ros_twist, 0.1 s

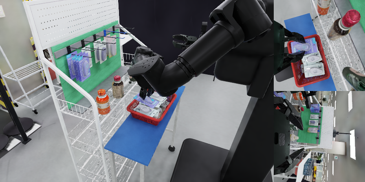R 340 -233 278, 99 15 7, 14 -99 9, 89. L 364 83 29, 15 -1 -99, -34 -94 -4, 32. Camera 50 872 618, 36 -76 -54, -91 -42 0

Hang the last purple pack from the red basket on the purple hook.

right_twist: {linear: {x: 0.000, y: 0.000, z: 0.000}, angular: {x: 0.00, y: 0.00, z: 0.00}}
right_gripper: {position: 0.089}
left_twist: {linear: {x: 0.000, y: 0.009, z: 0.013}, angular: {x: -0.01, y: -0.05, z: 0.01}}
left_gripper: {position: 0.019}
